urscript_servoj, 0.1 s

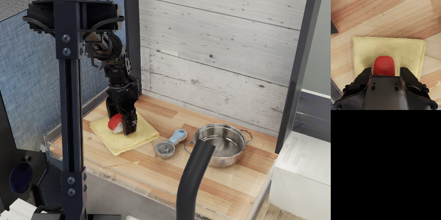R joints 26 24 13 -1 48 51, 313 144 21, 1 1 -100, -45 -89 -1, 48. Camera -226 -240 532, 71 38 -59, 47 -88 0
servoj([0.4532, 0.4239, 0.2337, -0.0125, 0.8416, 0.8894])
rq_move(37)

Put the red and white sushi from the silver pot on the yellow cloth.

servoj([0.4511, 0.3627, 0.2071, -0.0157, 0.9362, 0.8868])
rq_move(31)
